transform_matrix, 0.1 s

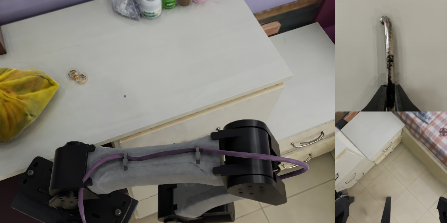R 283 -274 315, 48 0 -88, -1 -100 -1, 90. L 234 90 -133, 92 28 -28, -23 -20 -95, 9. Camera -116 5 716, 44 18 -88, 40 -92 1
right matrix: 0.878 -0.013 0.479 0.283 -0.017 -1.000 0.005 -0.274 0.479 -0.012 -0.878 0.315; gripper: 0.090
left matrix: 0.321 -0.226 0.920 0.234 -0.940 -0.196 0.280 0.090 0.117 -0.954 -0.276 -0.133; gripper: 0.009

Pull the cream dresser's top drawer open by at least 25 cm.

left matrix: 0.301 -0.217 0.928 0.230 -0.943 -0.210 0.257 0.084 0.139 -0.953 -0.268 -0.133; gripper: 0.000
